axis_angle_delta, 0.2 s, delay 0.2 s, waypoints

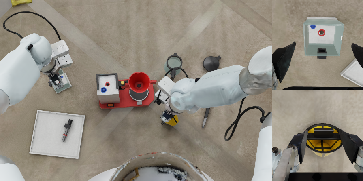R 357 -129 42, -1 11 -99, 64 -76 -9, 50. L 539 279 79, 1 0 -100, -94 -35 -1, 85. Camera 102 24 1435, 25 -3 -97, -11 -99 0

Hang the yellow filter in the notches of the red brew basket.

right position: 0.0 0.0 0.1; rotation: 0.12 -0.06 0.99 0.1; gripper: 0.9
left position: -0.1 0.1 0.0; rotation: -0.36 0.16 -0.92 0.1; gripper: 8.6
